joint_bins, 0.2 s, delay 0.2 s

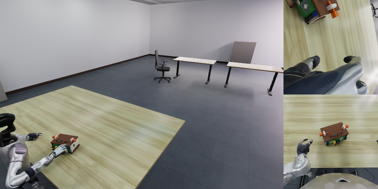R joints 39 -47 -19 -41 -34 8 -17, 243 -250 216, 73 29 -62, 68 -20 71, 40, tips -2 70 136, 0 124 134, -12 81 87, -26 81 86, -39 85 77. L joints 7 55 -26 -55 -73 18 91, 244 163 177, 88 -45 -18, 35 84 -42, 40, tips 0 71 135, 0 126 135, 12 82 88, 27 82 88, 40 85 79. Camera -206 -1270 1109, 76 50 -41, 55 -84 0

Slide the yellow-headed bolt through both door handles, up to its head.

127 131 127 128 127 126 131 124 128 128 128 128 128 128 128 128 128 128 128 128 128 128 128 130 122 135 127 126 136 128 125 128 128 128 128 128 128 128 128 128 128 128 128 128 128 128
